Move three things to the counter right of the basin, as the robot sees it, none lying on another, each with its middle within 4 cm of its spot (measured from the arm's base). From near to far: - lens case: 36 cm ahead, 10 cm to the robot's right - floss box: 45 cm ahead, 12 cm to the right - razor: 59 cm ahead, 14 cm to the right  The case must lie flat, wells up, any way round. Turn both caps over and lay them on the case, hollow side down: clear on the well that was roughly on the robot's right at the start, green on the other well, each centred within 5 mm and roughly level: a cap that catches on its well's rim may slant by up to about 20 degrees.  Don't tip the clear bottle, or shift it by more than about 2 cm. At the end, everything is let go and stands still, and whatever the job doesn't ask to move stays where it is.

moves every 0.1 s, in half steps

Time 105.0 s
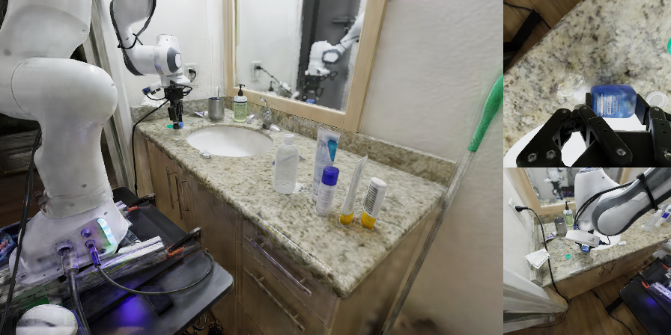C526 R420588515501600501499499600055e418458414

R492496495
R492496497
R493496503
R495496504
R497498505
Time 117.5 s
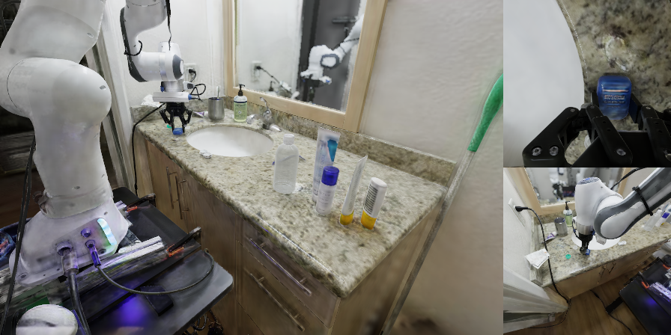C526 R420593515501600501400501497041e426461416

R497448493
R495462490
R492478487
R490488486495500504490
R489492488495500504490
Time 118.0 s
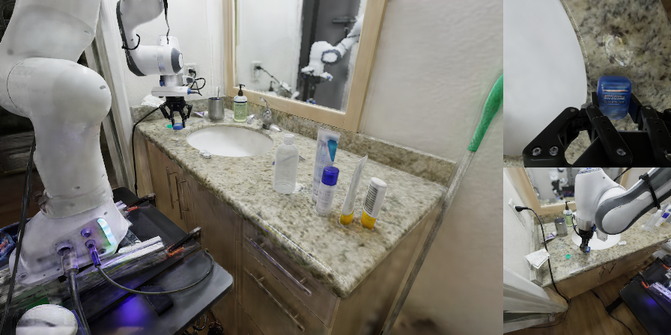C526 R420588515502600502400502498041e425459414

R491492492
R494492494
R494492494
R494492494
R496492495
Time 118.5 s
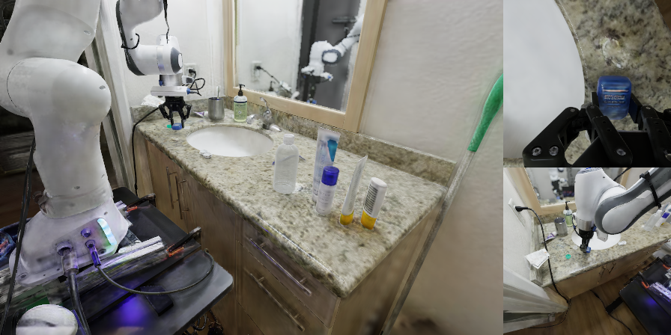C526 R420588515501600501400501498041e425459414

R499492497
R500496500
hold
hold
hold
hold
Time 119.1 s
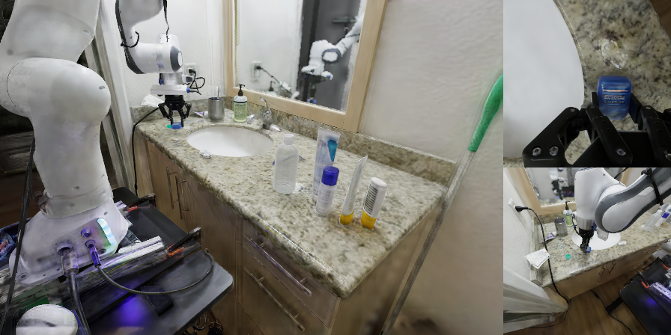C526 R419587514501600500400501498041e425458413

R503482495500510500490
R508464488500522500490
R522456467500536500490
R536456445501548498490
R548468424499556497490
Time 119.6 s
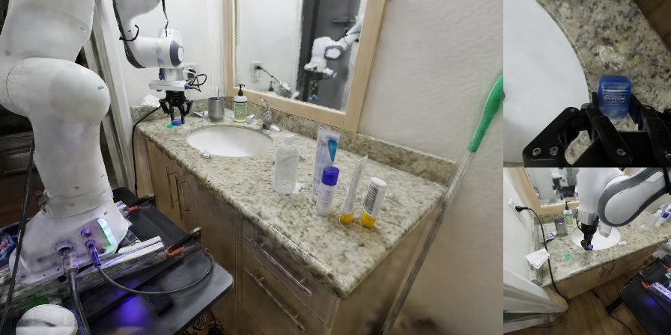C526 R422582511499600500401499513041e423455408

R554478414501560496490
R556486410501560496490
R554490414502560497490
R554494418505560496490
R554494421505560496490
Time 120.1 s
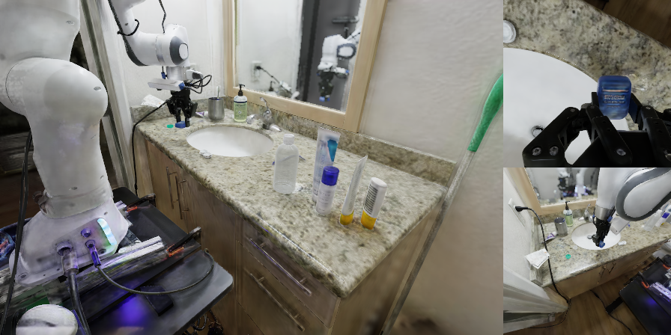C526 R432580494499600497411500546041e421448398

R554496421506562494490
R553494422506562494490
R552494424506560494490
R552494424508560496490
R552492424508560496490
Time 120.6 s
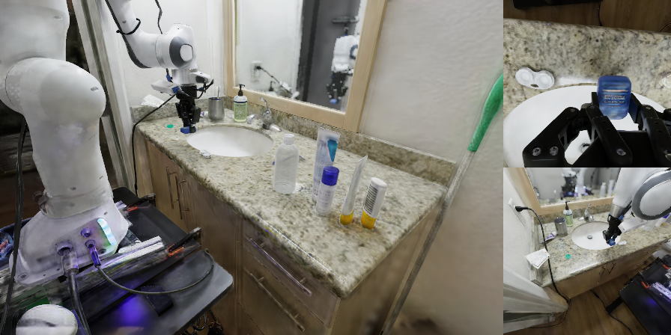C526 R442580479499600497433501574041e417445388

R552492424505560496490
R554492425505560496490
R554492428506560494490
R558492433506560494490
R560492434506560494490
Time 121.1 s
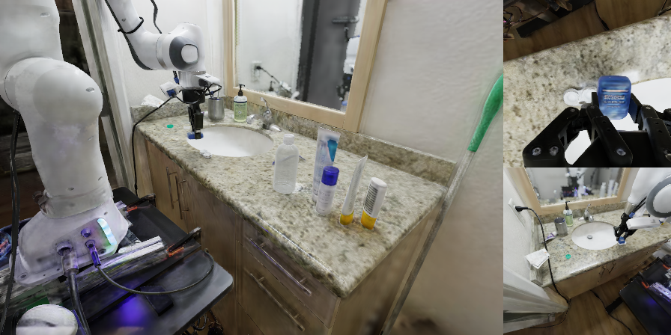C526 R452580464499600497463502593041e414442380

R564492439506560494490
R567494441506560494490
R569494445505560496490
R573494447505560496490
R577494452505560496490
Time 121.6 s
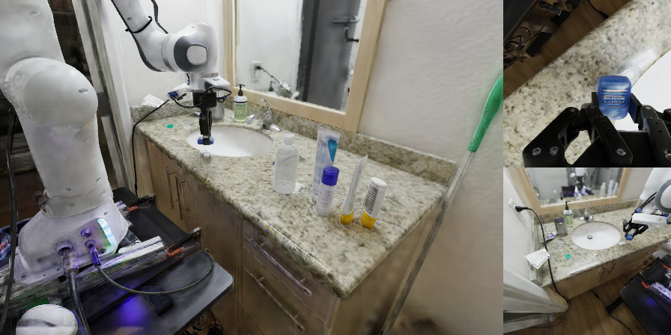C526 R464580451499600498498502600041e413441375

R579494456505560496490
R581494460505560496490
R585496462503560495490
R587496466503560495490
R592496469503558495490
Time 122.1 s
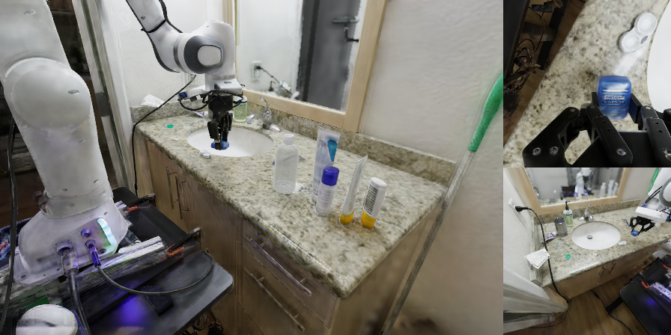C526 R477579440498600499533502594041e415441373

R597496473502558494490
R602498476502558494490
R605504478501558496490
R608512478498558496490
R610520479498558496490
